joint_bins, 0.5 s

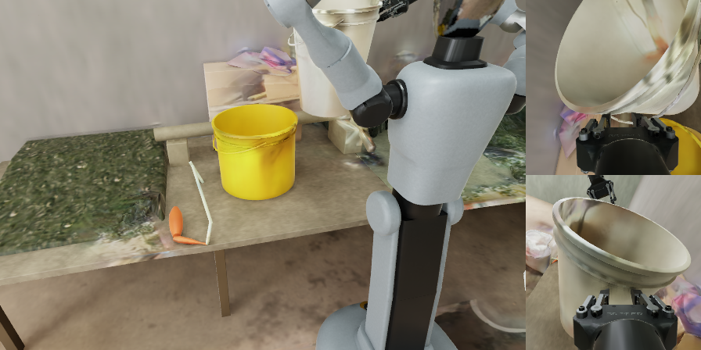R joints 45 44 -43 84 57 -31 -68, 489 -26 647, 19 85 -50, 92 2 39, 36. L joints 49 51 -30 -98 -75 2 59, 460 282 646, 64 -41 -66, -75 -14 -65, 36. Camera -786 654 809, 84 -17 -51, -21 -98 -1

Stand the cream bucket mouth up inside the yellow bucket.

128 128 128 127 128 128 128 90 127 128 128 127 128 129 126 91
